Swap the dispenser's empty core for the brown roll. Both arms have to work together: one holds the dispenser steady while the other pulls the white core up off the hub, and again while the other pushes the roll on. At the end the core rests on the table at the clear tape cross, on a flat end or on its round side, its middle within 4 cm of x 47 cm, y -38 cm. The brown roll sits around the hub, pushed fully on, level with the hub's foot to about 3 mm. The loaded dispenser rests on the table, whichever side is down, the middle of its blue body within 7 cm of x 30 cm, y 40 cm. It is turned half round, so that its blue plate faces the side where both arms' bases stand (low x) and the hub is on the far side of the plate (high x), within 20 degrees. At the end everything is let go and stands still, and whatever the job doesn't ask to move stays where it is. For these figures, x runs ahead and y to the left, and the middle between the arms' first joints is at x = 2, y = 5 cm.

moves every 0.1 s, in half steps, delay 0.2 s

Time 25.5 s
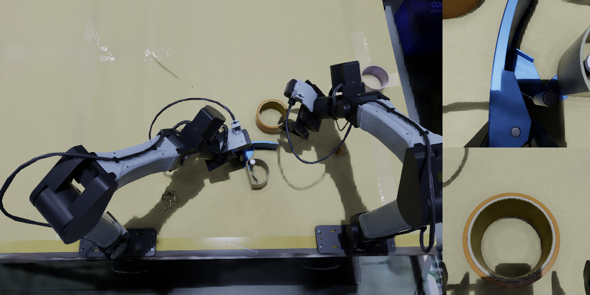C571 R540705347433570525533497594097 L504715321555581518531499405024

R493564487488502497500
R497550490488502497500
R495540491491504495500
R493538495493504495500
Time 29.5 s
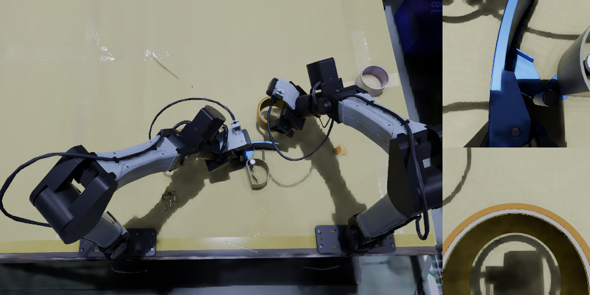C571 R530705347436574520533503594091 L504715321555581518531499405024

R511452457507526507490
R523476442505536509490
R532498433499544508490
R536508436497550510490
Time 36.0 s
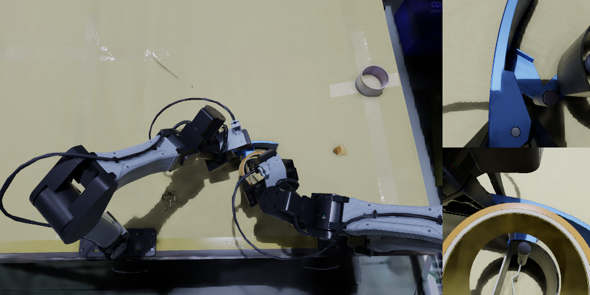C571 R518701305457557570585499552091 L504715321556581518531499405024

R508516499
R504510498
R502504500
hold
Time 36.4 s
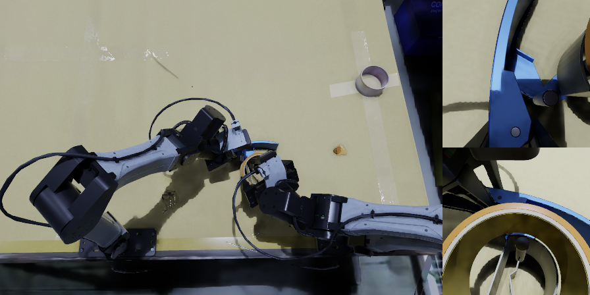C571 R519703305458558570585498552091 L504715321556581518531499405024

hold
R500502500
R500502502
R498504504
R498508504
R498514502
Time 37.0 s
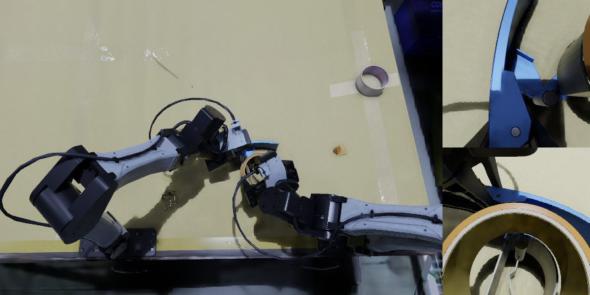C571 R519703305459559570586499552091 L504715321556581518531499405024

R500516500496498496490
R500518502493498493490
R498518502489498493490
R496516500487498492490
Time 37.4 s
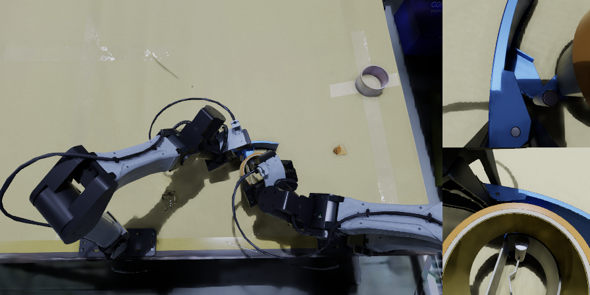C571 R519705306459559569586499551091 L504715321555581518531499405024

R494518497485498490490
R488514497483496492490
R488516497481496492490 L498502504
R489510495485496494490 L498502504
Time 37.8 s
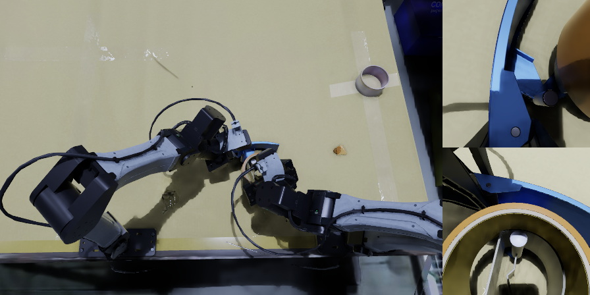C571 R520708307463565566586498550091 L505715320556581517530498405024

R487508492490496499490 L496502504
R487508492494496499490 L496502504
R489514493494496499490 L496502504
R489516495494496499490 L496502504
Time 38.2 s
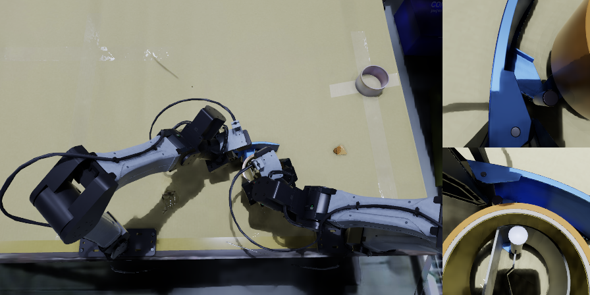C571 R520710307465569563586498550091 L505715320556581516530498405024

R491516493494496499490 L498502504
R495516493494496499490
R497520494496496500490
R499524494
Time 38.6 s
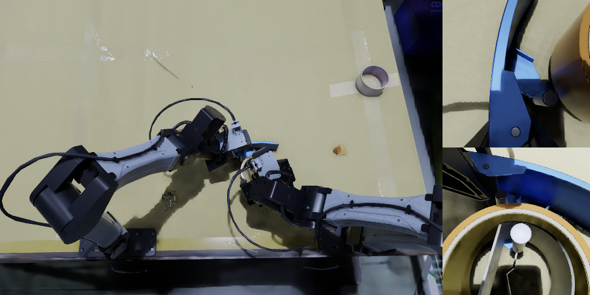C571 R519712307465570562586498551091 L504715320556581517531499405024

R501526492496496498490
R503522492496496496490
R505516493496496496490
R505512493496496496490
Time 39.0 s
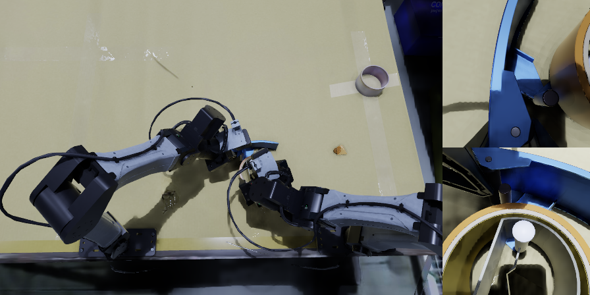C571 R518715307464570562586500551091 L504715321555581518531500405024

R505512493496496496490
R505512493496496496490
R505512493496496496490
R505510493496498496490
R505510494
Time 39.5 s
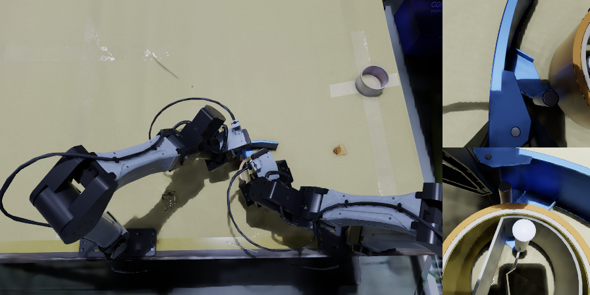C571 R518715307463570561586500551091 L504715321555581518531500405024

R503508494
R502508496
R502506496
R502502498
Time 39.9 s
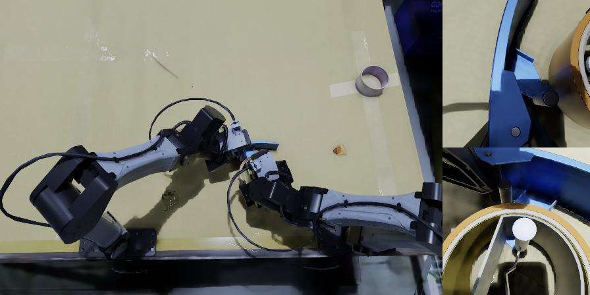C571 R518716306464571561586500551091 L504715320556581517531499405024

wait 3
R500502498500498498514
R500500500500498500508
R500500500500500500507
R491488505
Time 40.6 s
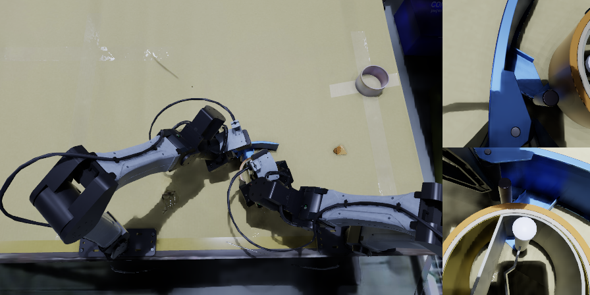C571 R519717306465572560586499552094 L504715320556581517531499405024

R491486507506502505500
R491486507506502505500
R491486507506502505500
R493488509504502504500
R495490507
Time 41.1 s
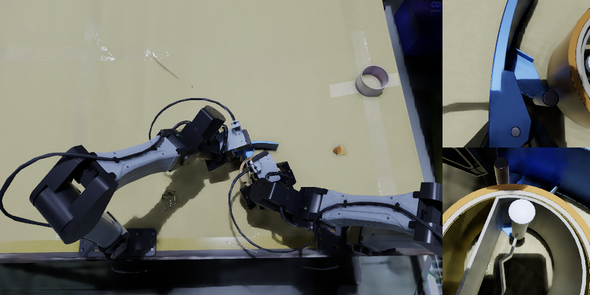C571 R520718305465573558585499552096 L504715321556581517531499405024

R495492506
R494492503
R496492504
R496494502
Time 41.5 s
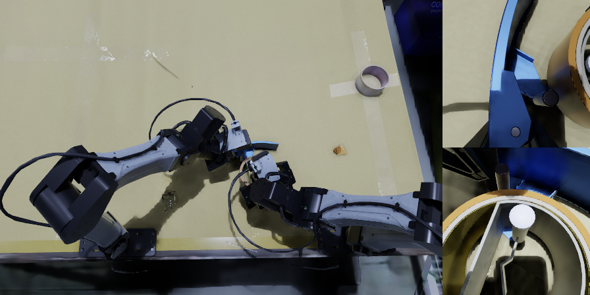C571 R519717305465573559585499552097 L504715321556581517531499405024

R496494502
R496494502
R496494502
R496494502
R496496502
R498496500
hold
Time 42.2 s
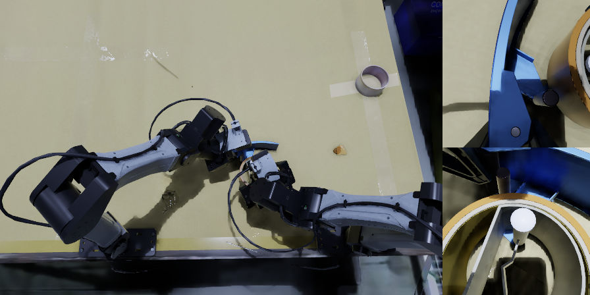C571 R519717306465572560585499552097 L504715321556581517531499405024

hold
hold
hold
hold
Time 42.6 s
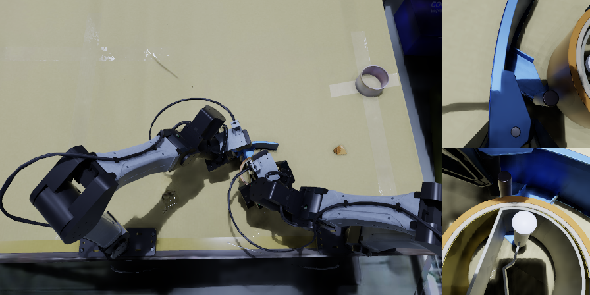C571 R519716306464572560585499552097 L504715321556581517531499405024

R503488494
R507476489
R512452479
R513434471
R506446479501504506500
R502454486501504508500
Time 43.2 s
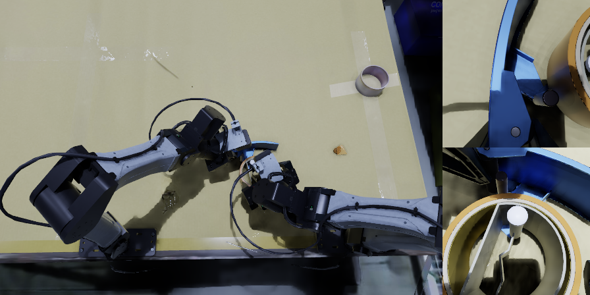C571 R521712303466573559585497553097 L504715321556581518531499405024

R510470483
R514472483 L500488500
R514472487500506502500 L500478500
R537466494498510502500 L500456500
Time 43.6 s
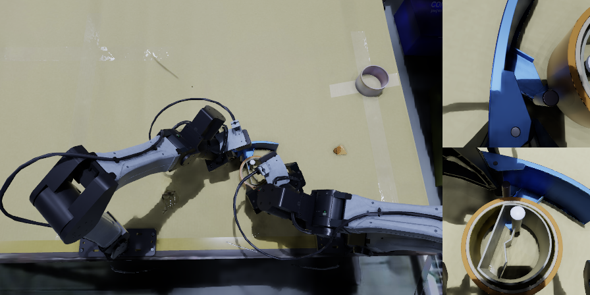C571 R523704300464572559585498553097 L504715321556581518531499405024

R557462498494514499500 L502436500
R566454504494516501500 L506434505
R566454507492516503500 L515434510507500491490
R568460508490516501500 L517438510507502489490
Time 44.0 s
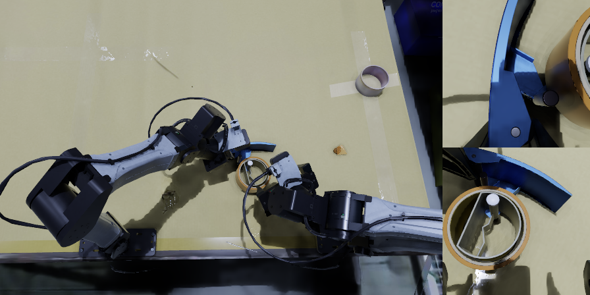C571 R530698299468574559586496551097 L502713319552584515532498405024

R566464504488514501500 L509446509507496491490
R564464501488510501500 L503450510505488489490
R555472498488506499500 L501454510505486489490
R541478497490502499500 L486458513503472490490
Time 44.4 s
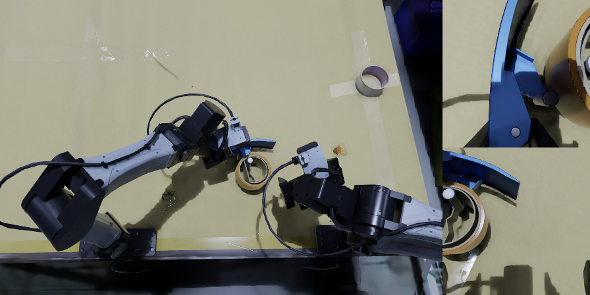C571 R543689301475576560591498541097 L502710320551584518533500406024

R531486495490500497500 L472468513501462492490
R517496494490498497500 L460476516501452494490
R503502494492496497500 L452484515501446494490
R497506494494496497500 L450486516501444494490
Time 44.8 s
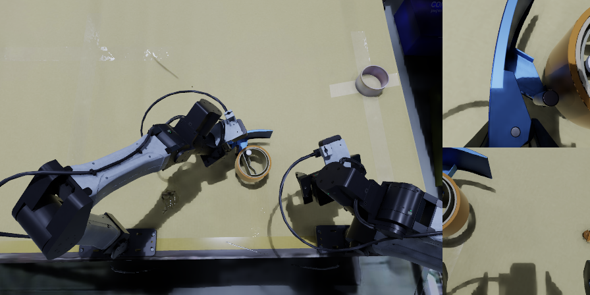C571 R552684301477577559593500536097 L499706323549583527546501411024

R499510494494496497500 L448486518501442494490
R499508494494498497500 L447486520501442494490
R499508494494498497500 L445488520501440494490
R498508496 L444490518501440494490
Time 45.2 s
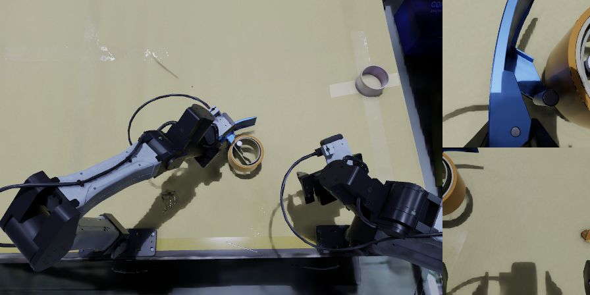C571 R552683301476577559593500537097 L492705325541583539568502426024

R498506498 L442492515500440496490
R498504500 L440492515502440496490
L440492515504438496490
L438490515504438496490
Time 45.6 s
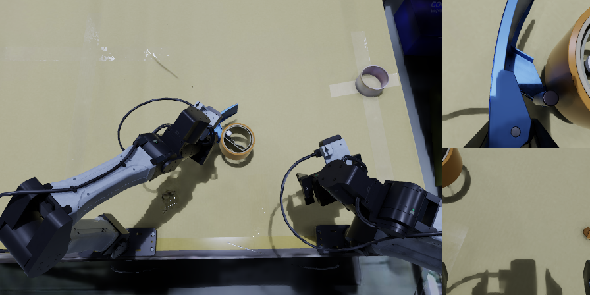C571 R552684300476579557593500538097 L485704328529583548585501447024

L436490515504438498490
L436488515506438499490
L438484517508438497490
L441480519510436497490
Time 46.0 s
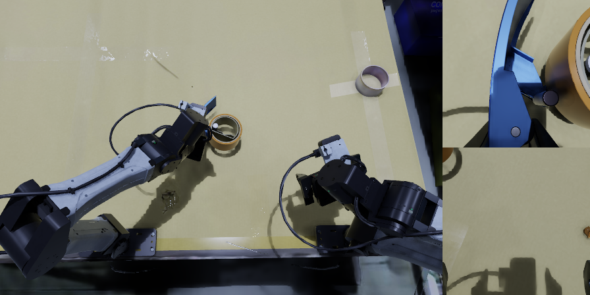C571 R552684300477579557592500538097 L476705329513584553596502473024

L441480521510436497490
L445476524512436497490
L446474528514436498490
L449474526514438498490
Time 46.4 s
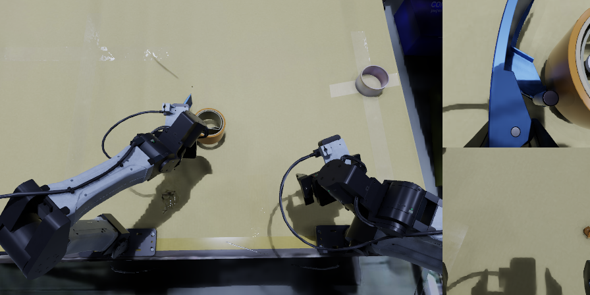C571 R552684300477579557593500538097 L467706329497584554600503501024

L445478524514438500490
L445478522514438500490
L445478520514438502490
L445476520514438502490
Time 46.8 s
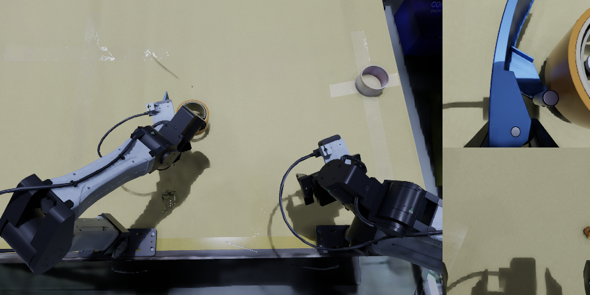C571 R552684300477579557593500538097 L459706331481584550595503530024

L445478520516438504490
L446478518516438504490
L444480516515438506490
L444480516515440506490
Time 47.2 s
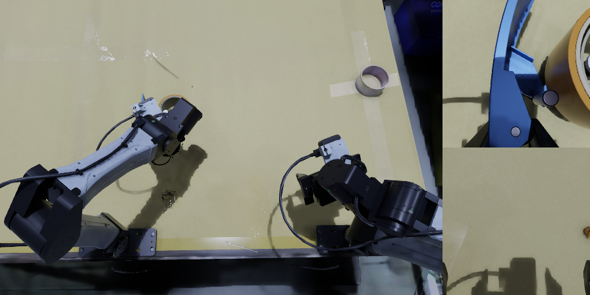C571 R552684300477579557593500538097 L451706331467585542583504556024

L444482514517440506490
L444482512515442508490
L443482510515442510490
L443484510513442510490
